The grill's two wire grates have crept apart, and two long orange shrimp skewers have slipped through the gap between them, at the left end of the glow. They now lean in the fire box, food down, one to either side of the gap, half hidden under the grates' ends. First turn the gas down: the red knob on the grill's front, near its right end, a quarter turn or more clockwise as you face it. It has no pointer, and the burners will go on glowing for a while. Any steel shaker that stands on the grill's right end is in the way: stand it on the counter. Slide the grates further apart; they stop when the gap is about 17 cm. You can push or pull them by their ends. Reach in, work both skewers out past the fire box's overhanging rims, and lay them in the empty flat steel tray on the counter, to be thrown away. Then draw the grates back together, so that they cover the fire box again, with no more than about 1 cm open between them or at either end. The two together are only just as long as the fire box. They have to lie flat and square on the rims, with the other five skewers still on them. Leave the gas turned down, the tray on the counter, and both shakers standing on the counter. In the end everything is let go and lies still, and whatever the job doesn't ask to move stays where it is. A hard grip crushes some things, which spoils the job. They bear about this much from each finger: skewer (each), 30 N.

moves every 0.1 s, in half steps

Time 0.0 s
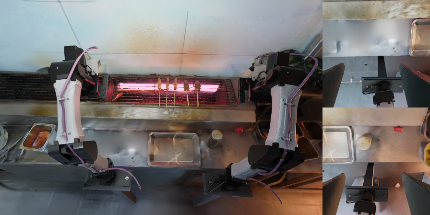C556 R600653361500590545600501498087 L433651367503588547600499496087

R508528499505494492500
R518556501511486485500
R520560493511482481500
R521552487515478477495
R527552490520478475495
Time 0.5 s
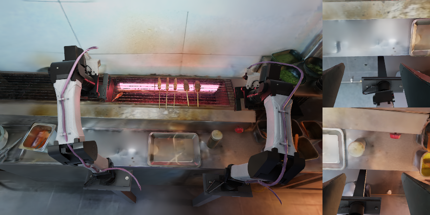C556 R602667363502587550600494506084 L433651367503588547600499496087

R527550490517480477500
R527554488514478475500
R530560494516476473500
R528554492514478475500
R528554492514478475495
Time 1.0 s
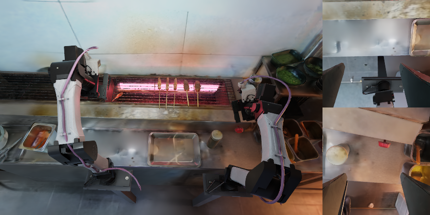C556 R606681362507581558597481516083 L433651367503588547600499496087

R528558496516476473495
R524554494514478475500
R522556495515476477500
R522558499517474477500
R518554499515474479500
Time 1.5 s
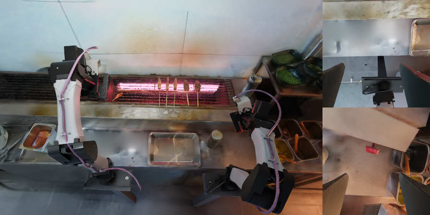C556 R613698361513573568590463524078 L433651367503588547600499496087

R514558499515472479495
R516558503517470477495
R512554499515472479500
R512558499513472479500
R514566503515470477500
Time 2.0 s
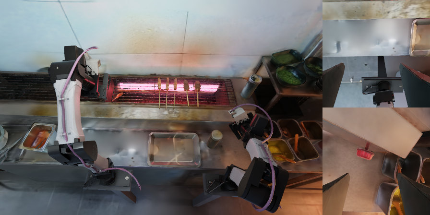C556 R619711362514562577579446529074 L433651367503588547600499496087

R510568499511472481500
R506574496507470482495
R506568502511470481495
R504566500509472481500
R494548496503476490500
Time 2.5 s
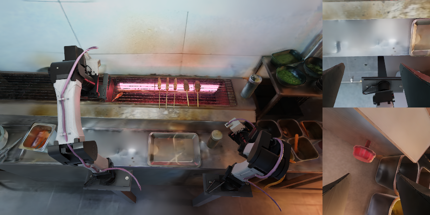C556 R623726361512554583568434533069 L433651367503588547600499496087

R494536498503478492500
R500524506509480489500
R500530504507482492500
R494530500504484494500
R496520502504486494500
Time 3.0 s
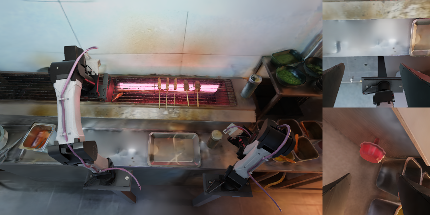C556 R624732361509551586561430536069 L433651367503588547600499496087

R498514504506488494500
R498512504506488494500
R498514502506490496500
R498514504506490496500
R498510502504490498500
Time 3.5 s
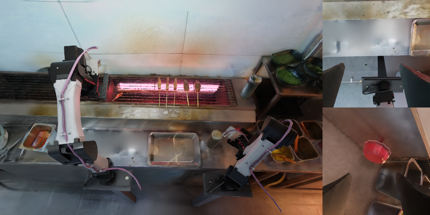C556 R625737361507549587557427537069 L433651367503588547600499496087

R496504504504492498500
R501492508506492498500
R499494508504494498500
R499494508504494498500
R501492508504496498500
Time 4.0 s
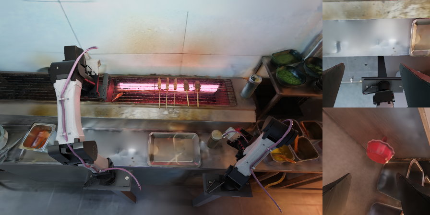C556 R624737360506549587556426537069 L433651367503588547600499496087

R501494508
R502494506
R502494506
R504496506
R504496504
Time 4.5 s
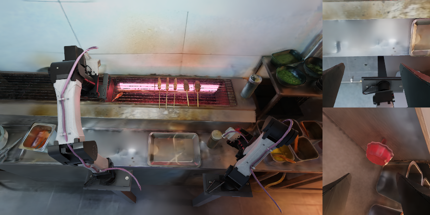C556 R624737361505548588555426537069 L433651367503588547600499496087

R504498504
hold
hold
hold
hold
R501508514500500502500
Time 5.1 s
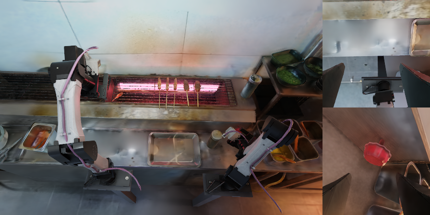C556 R625736362505547588555425537069 L433651367503588547600499496087

R502512528502500502500
R502514534
R499512522
R499510516500502502500
R501508516
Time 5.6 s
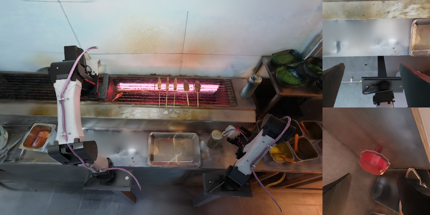C556 R626738367504545589554424536069 L433651367503588547600499496087

R499510518
R499508518500504502500
R501508518
R501510516500504502500
R501510514
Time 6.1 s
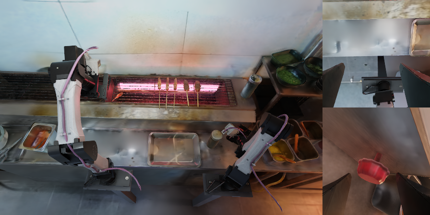C556 R626740370504544590554424535069 L433651367503588547600499496087

R499508508
R498504504
hold
hold
hold
hold
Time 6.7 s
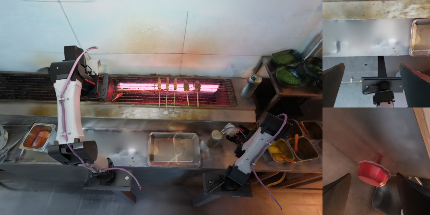C556 R626740371504544589555424535069 L433651367503588547600499496087

hold
hold
R500500500500502500460
R500500500502500500460
R500500500502500500460
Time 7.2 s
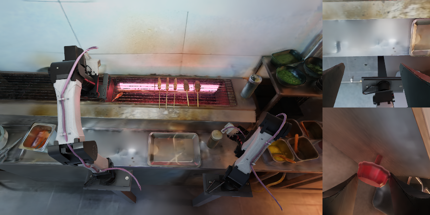C556 R626740371505544589555424534047 L433651367503588547600499496087

R498502498500500500460
R498502498500500500460
R500500500500500500460
R498502500501506516490
R498500502502512530490
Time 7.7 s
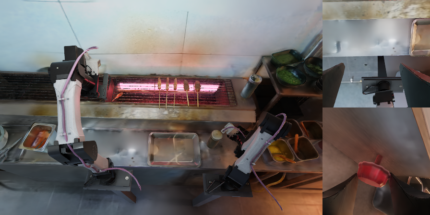C556 R626740371505544590557425534047 L433651367503588547600499496087

R498500504503520544490
R498500506503522554490
R499500508504524558490
R499500508504524560490
R499498510504524560490
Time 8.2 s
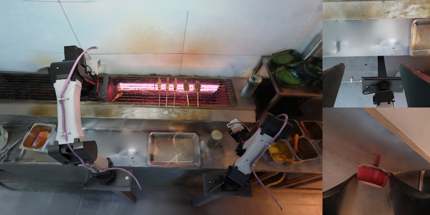C556 R626741372506545589579443524047 L433651367503588547600499496087

R497498510504524560490
R497498512506524560490
R499496512506524560490
R497496510506522560490
R497496510504522560490
